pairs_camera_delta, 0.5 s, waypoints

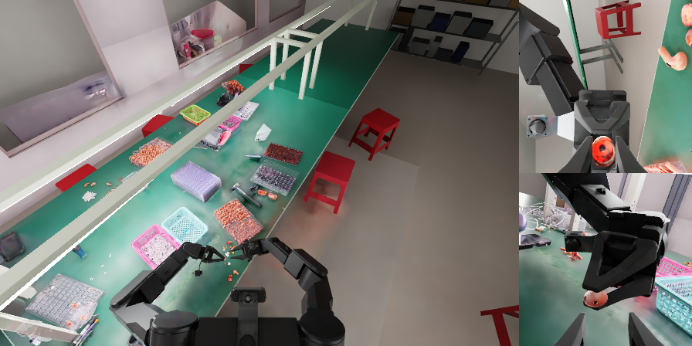R -137 398 1144, -94 13 -31, -25 -88 41, 27. L -181 413 1128, 95 30 8, -23 48 85, 14. Camera 1215, 1 -66 -75

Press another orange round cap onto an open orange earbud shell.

R: position x=-4 y=+4 z=+0 rotation rx=-0.3 ry=+0.1 rz=-0.3 grip=+1 | L: position x=-1 y=-3 z=+1 rotation rx=+0.3 ry=-0.5 rz=-0.1 grip=-4
